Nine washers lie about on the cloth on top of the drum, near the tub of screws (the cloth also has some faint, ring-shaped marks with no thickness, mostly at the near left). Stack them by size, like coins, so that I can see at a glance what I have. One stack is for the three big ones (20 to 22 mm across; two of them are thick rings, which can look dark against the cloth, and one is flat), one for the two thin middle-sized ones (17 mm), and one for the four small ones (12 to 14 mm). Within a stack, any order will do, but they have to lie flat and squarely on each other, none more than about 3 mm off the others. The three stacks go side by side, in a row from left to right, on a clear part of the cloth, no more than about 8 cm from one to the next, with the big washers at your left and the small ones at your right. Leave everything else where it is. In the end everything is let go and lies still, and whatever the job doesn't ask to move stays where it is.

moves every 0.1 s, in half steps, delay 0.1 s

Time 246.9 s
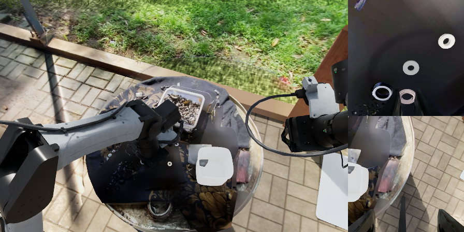C556 R568613310499592540600498508059 L481669318498600499569500428016

hold
hold
hold
hold
L504502501
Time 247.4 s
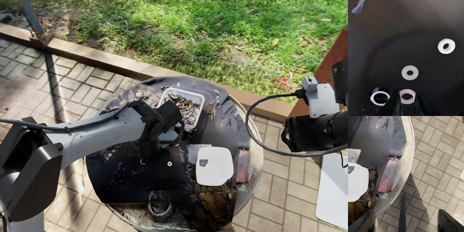C556 R568613310499592540600498508059 L481669318498600499570500428016

L509508505
L511512506
L511516504
L506512501
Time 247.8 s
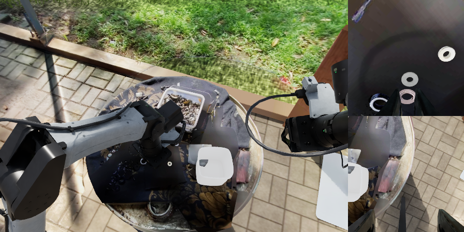C556 R568613310499592540600498508059 L483671319499600499570500429016

L507510503
L509510503
L509510503
L504506499
